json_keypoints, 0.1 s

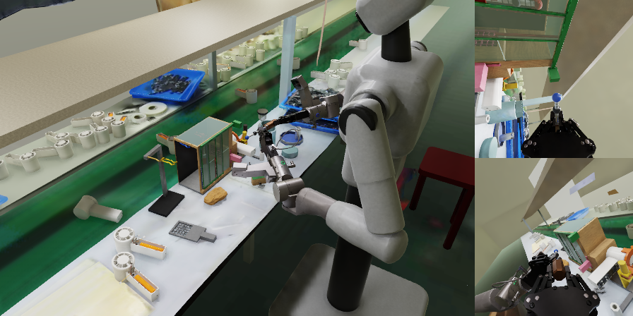R 350 -21 190, 43 90 1, 78 -36 -51, 25. L 371 37 181, 74 -60 29, -20 22 95, 6. Camera -187 1022 825, 46 -69 -56, -84 -55 -1
{"right": {"points": [299.0, -130.0, 188.5, 332.6, -13.3, 201.3, 367.7, -29.6, 178.6]}, "left": {"points": [282.0, 108.9, 145.9, 368.4, 39.4, 193.7, 373.6, 33.7, 168.8]}}

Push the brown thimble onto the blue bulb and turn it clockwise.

{"right": {"points": [299.7, -129.0, 188.0, 325.7, -8.8, 205.4, 375.9, -32.1, 172.9]}, "left": {"points": [282.9, 110.5, 145.1, 370.4, 40.9, 189.8, 374.5, 36.6, 170.7]}}
